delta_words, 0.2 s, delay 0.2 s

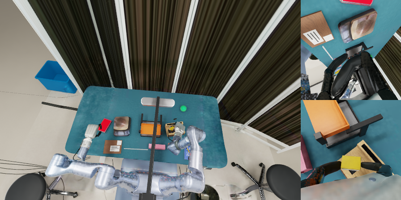R 206 1231 503, -53 79 29, 49 1 87, 35, tips -10 92 121, -24 122 145, -25 78 85, -39 80 71, -56 81 63. L -375 1164 458, 64 72 28, 7 -42 91, 14, tips 28 96 115, 54 113 138, 40 78 77, 54 79 64, 69 81 54. Camera 1346, 1 84 54, 100 -2 0

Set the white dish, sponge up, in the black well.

R left 2 down 16 near 1 tipaway 3 cw 30 tipleft 3 close 22t500500500i500500500 L right 0 tipaway 0 open 6t500500499i500499500
